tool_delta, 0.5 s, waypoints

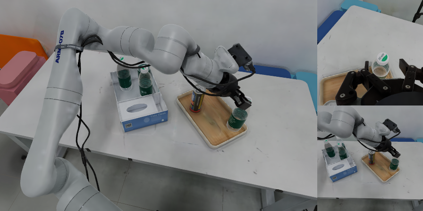R 287 548 456, 70 69 21, 29 0 -96, 66. Camera 767, -1 80 61, 100 1 0

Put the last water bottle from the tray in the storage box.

R497502551500499500497
